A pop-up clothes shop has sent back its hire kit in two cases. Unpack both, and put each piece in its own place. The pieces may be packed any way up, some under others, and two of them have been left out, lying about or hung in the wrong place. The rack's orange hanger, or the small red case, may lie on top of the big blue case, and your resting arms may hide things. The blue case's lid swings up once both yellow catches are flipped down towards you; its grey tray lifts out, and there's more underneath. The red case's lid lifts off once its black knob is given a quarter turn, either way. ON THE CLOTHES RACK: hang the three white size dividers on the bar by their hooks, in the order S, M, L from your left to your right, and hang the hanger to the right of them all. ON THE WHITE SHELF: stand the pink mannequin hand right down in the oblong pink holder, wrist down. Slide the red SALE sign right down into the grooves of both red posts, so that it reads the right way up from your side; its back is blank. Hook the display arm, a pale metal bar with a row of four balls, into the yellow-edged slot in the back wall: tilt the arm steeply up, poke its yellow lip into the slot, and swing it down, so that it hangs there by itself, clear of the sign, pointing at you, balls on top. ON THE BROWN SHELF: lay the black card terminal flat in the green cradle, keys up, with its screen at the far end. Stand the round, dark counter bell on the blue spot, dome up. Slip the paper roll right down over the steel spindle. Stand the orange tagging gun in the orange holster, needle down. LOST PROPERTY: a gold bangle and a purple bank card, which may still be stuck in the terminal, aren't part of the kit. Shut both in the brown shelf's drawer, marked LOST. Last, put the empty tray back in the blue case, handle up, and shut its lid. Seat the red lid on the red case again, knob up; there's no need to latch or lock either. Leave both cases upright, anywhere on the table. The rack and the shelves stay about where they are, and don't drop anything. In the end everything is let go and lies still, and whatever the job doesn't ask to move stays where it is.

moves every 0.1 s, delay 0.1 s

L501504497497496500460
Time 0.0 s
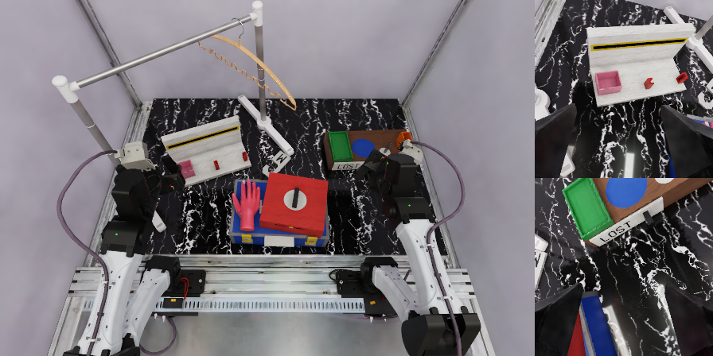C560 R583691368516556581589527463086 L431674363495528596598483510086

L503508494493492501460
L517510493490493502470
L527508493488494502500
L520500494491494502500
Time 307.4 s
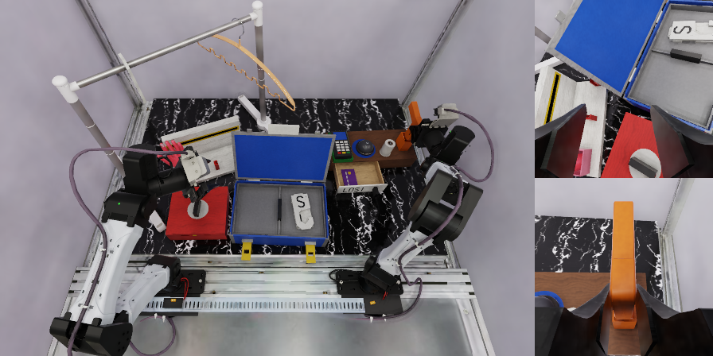C560 R629694419495516599600498506021 L468671355581533548537534413065

R501505501
hold
R501498501
R500498501
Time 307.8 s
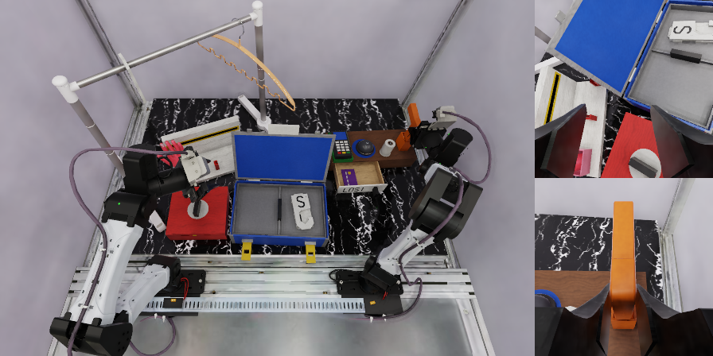C560 R629695419494515599600497506021 L468671355581533548537534413065

hold
hold
hold
hold
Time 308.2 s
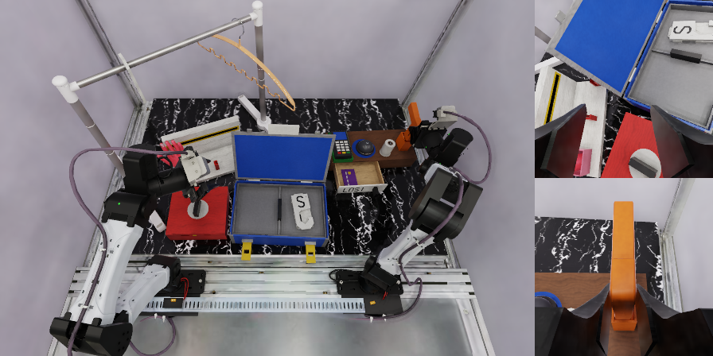C560 R629695419494515599600499506021 L468671355581533548537534413065

R500500500
R498499500
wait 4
R499502500
R499503500
R500505500
R499508500
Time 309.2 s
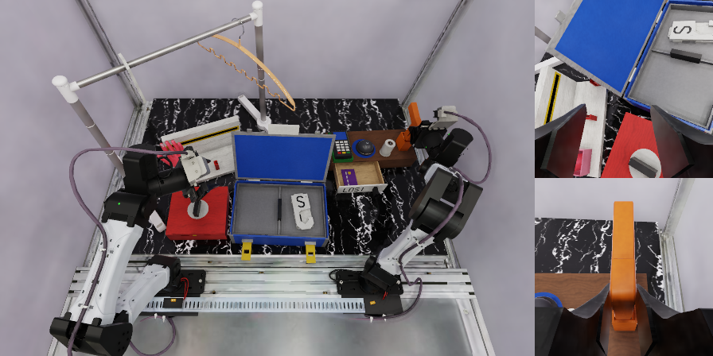C560 R629695419495514599600499506021 L468671355581533548537534413065

R500509500
R500511500
R500513499
R500513499
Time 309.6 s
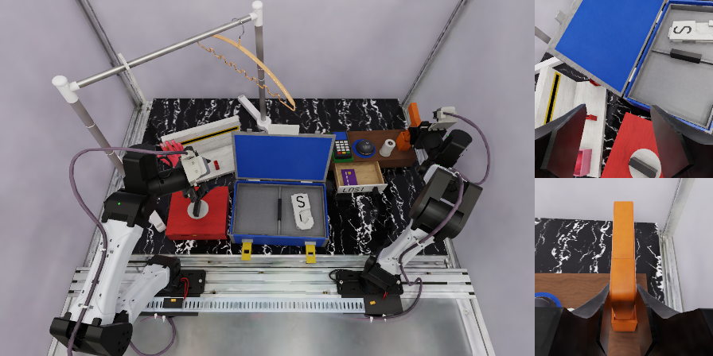C560 R629696419495514599600499505021 L468671355581533548537534413065

R500510499
R499510500
R499510500
R499510500
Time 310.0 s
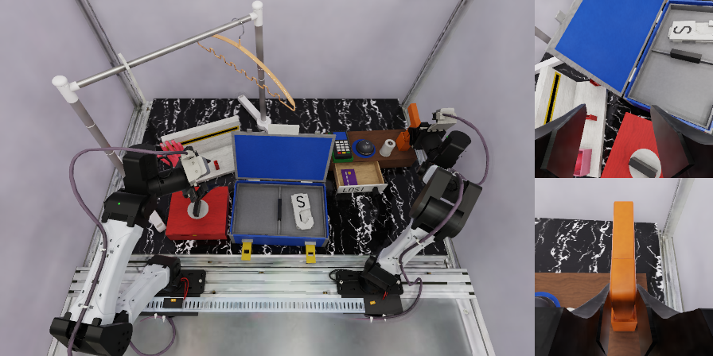C560 R629696419495513599600498505021 L468671355581533548537534413065

R500510499
R499510499
R499509499
R499509499
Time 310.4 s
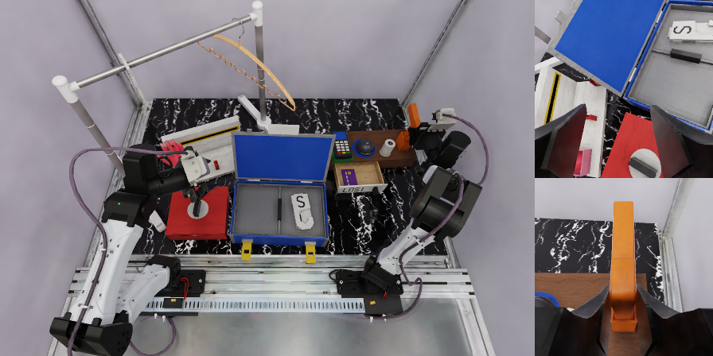C560 R629696419495512599600498505021 L468671355581533548537534413065

R499509499
R499508499
R499508499
R500508498
R500508498
R500508498
R499508499
R499507499
R499507499
R500507498
R500507498
R500507499
R499507499
R500506499
R500506499
R501508500499500501490
R501510502500500500490
R501513502
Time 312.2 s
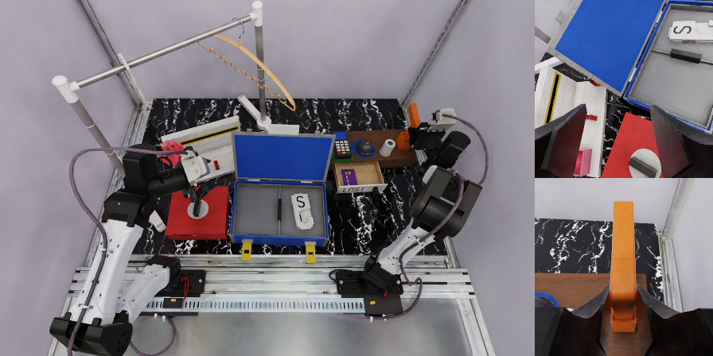C560 R629699420495514599600499506021 L468671355581533548537534413065

R501508501
R500499500
R500497500
R500500500
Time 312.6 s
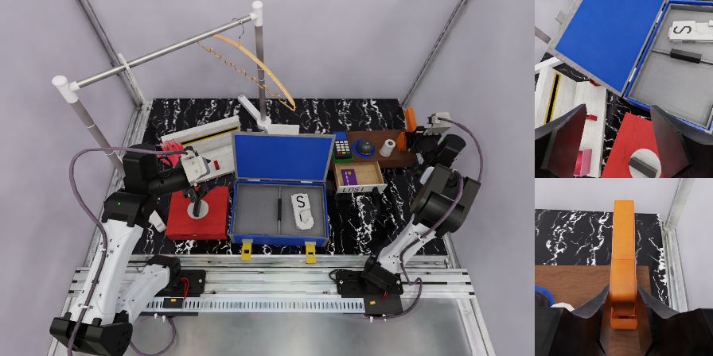C560 R629703420495515599600498506021 L468671355581533548537534413065

R500501500
R500502500502500501490
R500503500
R500506500500500502490
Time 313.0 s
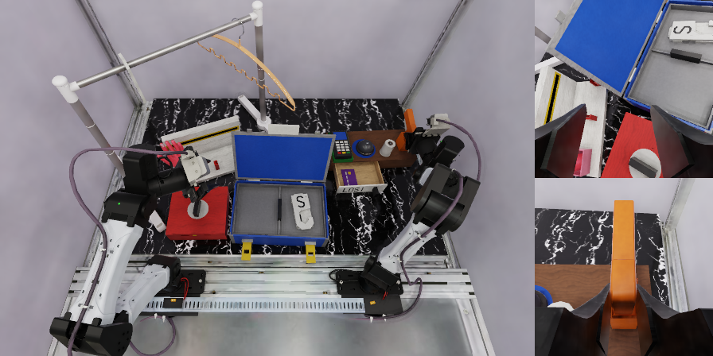C560 R629704420495514599600498505021 L468671355581533548537534413065

R500506500
R500505500
R500505500
R500505500
R500505500
R500505500
R500505500
R500505500
R500505500
R500504500499500502518
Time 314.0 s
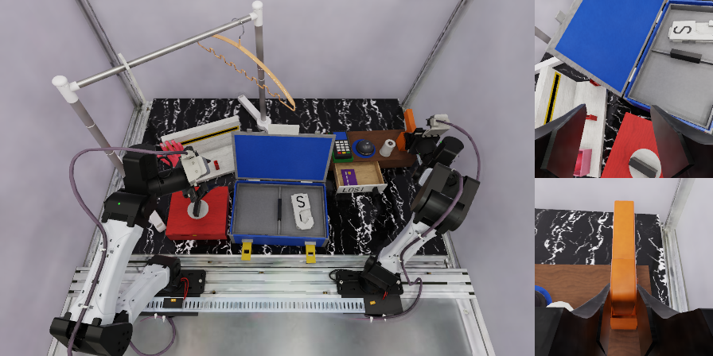C560 R629704420495513599600498505021 L468671355581533548537534413065

R500505500499500502518
R500503500500500502516
R502497501
R503497501
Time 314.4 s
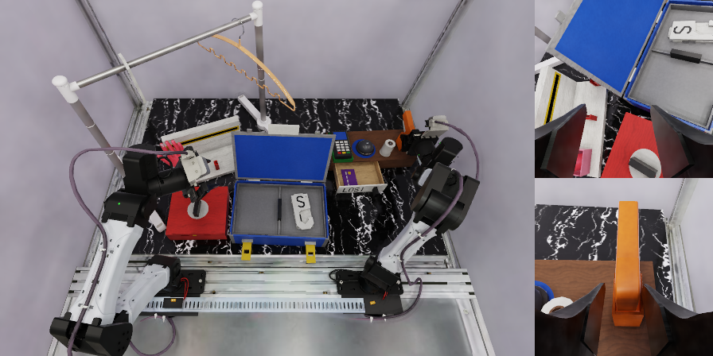C560 R628706420493515599600499507038 L468671355581533548537534413065

R503496501
R502497500
R501497500
R501498500500500500500
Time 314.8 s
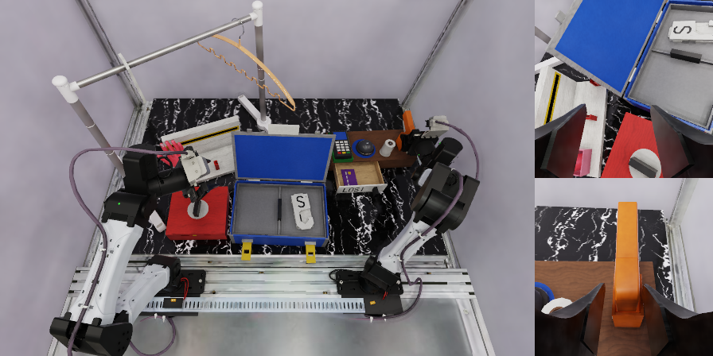C560 R628706420494514599600500507038 L468671355581533548537534413065

R500496492
R500493484499499500500
R499491471497499500500
R499488460495500501500
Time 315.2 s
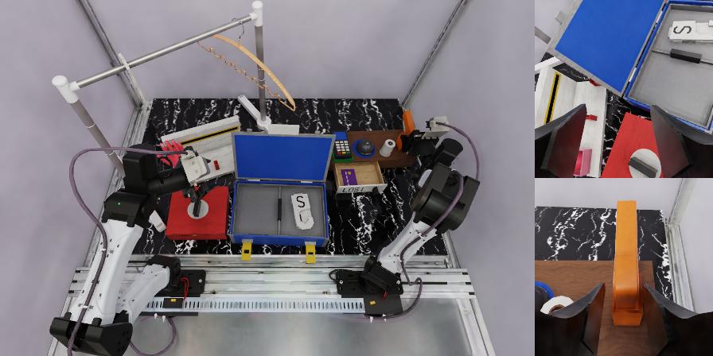C560 R629706417494515599600501506038 L468671355581533548537534413065

R488492457490500501500
R478488461489499498500
R478475478496497493500
R475472482497497491500
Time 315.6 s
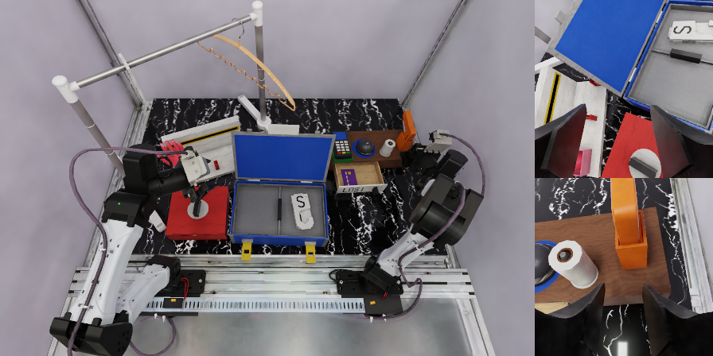C560 R625713402496533594599512501038 L468671355581533548537534413065

R472477482496497490500
R466483477492497491500
R472478482495497490500
R474476483496498490500
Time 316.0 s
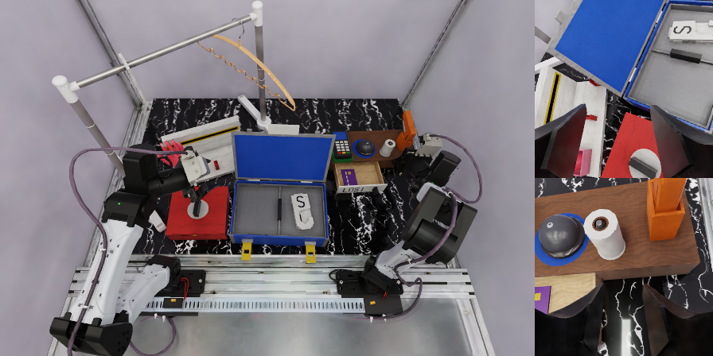C560 R615713395494544589599511501038 L468671355581533548537534413065

R473479481495498490500
R468481476494498491500
R475479483497498491500
R476478483497498491540
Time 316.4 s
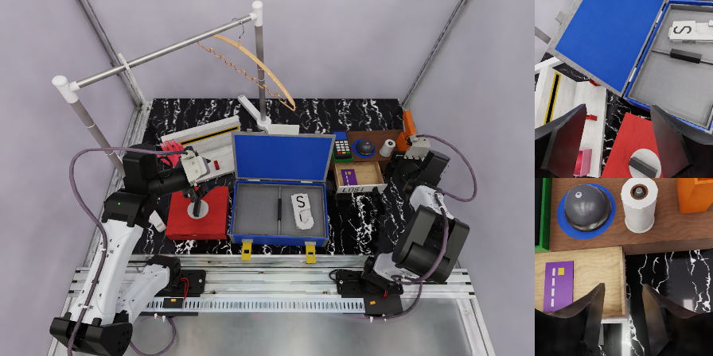C560 R605713387494555583600510501038 L468671355581533548537534413065

R475480482496499491540
R468481478494499491531
R477479484498499492505
R478480483498500493500
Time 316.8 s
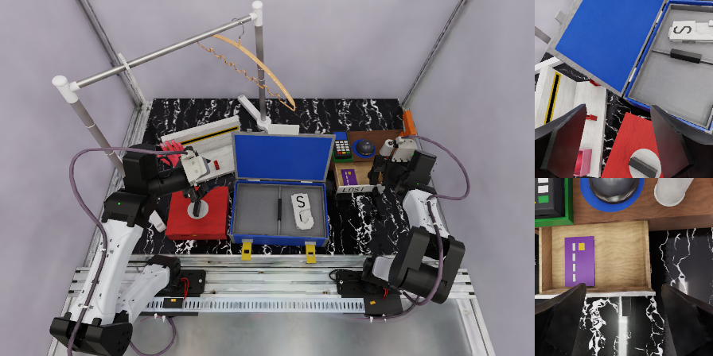C560 R595712380494564577600505503081 L468671355581533548537534413065

R477482482497502495500
R470481479496502495500
R464477479496500495500
R466476479497502495500
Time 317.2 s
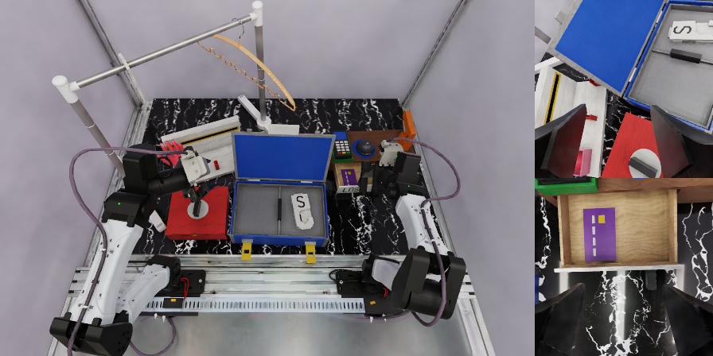C560 R586714372495573568600503504081 L468671355581533548537534413065

R469475481497503496500
R468471484499503496500
R468468487500504497500
R466468487500504498500
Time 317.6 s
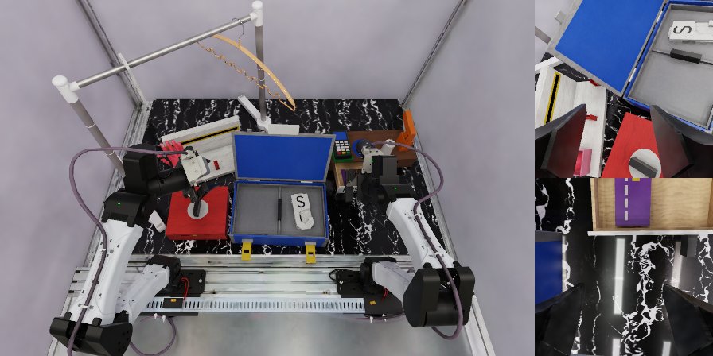C560 R574715362497582557600499506081 L468671355581533548537534413065

R478470495503505499500
R477472495503504500500
R473475494502503501500
R463475492500501501500
